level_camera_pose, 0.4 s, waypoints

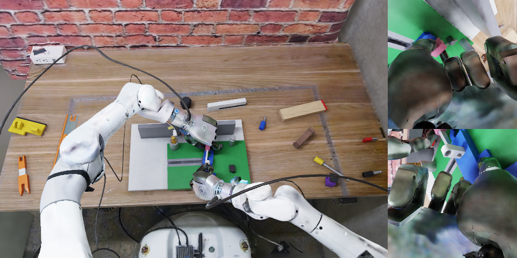R 45 1067 399, 5 87 49, 99 1 -12, 33, tips 41 -140 240, 42 -185 242, 32 -140 150, 53 -143 142, 67 -149 120. L 48 1047 503, 15 99 -2, 99 -15 -4, 10, tips -2 156 232, -5 180 234, 4 149 142, 22 154 132, 41 162 118. Camera 1123, 0 88 48, 100 0 0
R511767350505587549599501488033t500500500i500500500m500500500r500500500l500500500 L512762376515599498599485496010t500500500i500500500m500500500r500500500l500500500

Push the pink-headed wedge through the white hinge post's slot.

R511767350505587549599501488000 L514764376515599498599484496000t500499501
